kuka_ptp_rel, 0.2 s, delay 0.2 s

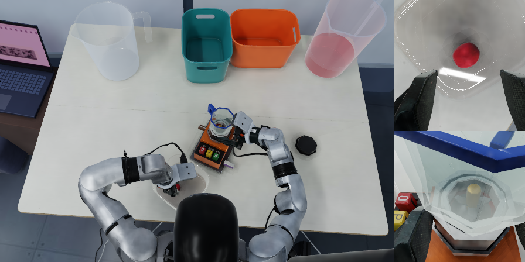R joints -60 -41 31 30 32 20 58, 386 -55 111, 32 84 -43, 94 -35 0, 64. L joints -88 60 -73 -27 -95 75 6, 212 92 63, 5 -17 -98, -95 -30 0, 54. Camera -16 21 990, 41 1 -91, 5 -100 1

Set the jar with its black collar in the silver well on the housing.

R: GRIP(51.4)
L: PTP_REL {A1 4.35, A2 -3.04, A3 -2.00, A4 2.13, A5 0.45, A6 -3.06, A7 5.64}
L: GRIP(53.6)
